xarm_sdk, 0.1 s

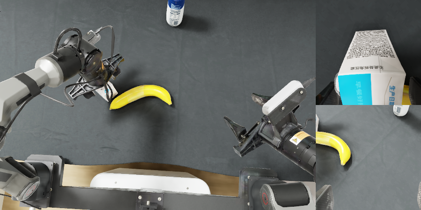R 184 -191 235, 54 52 -66, 69 -73 -1, 73. L 261 158 85, -2 1 -100, 71 -70 -2, 64. Camera 69 -13 851, 18 1 -98, 7 -100 0
right.set_servo_cartesian([184.4, -191.4, 235.5, -179.3, -48.8, 43.0])
right.set_gripper_position(625)
left.set_servo_cartesian([260.7, 157.5, 85.1, -179.0, 0.5, 45.2])
left.set_gripper_position(546)

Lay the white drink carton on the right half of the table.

right.set_servo_cartesian([184.4, -191.5, 235.6, -179.3, -48.8, 42.9])
right.set_gripper_position(618)
left.set_servo_cartesian([261.0, 158.4, 79.0, -178.7, 0.7, 45.1])
left.set_gripper_position(544)
